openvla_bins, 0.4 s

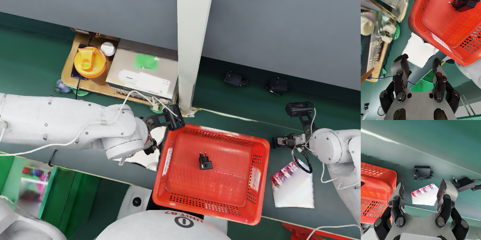R 380 66 796, -2 0 100, 99 -11 2, 87. L -90 53 724, 15 11 98, 35 92 -16, 58. Camera 897, 0 -18 -98

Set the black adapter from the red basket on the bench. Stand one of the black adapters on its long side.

127 128 128 128 127 129 182 205 167 151 121 112 155 112
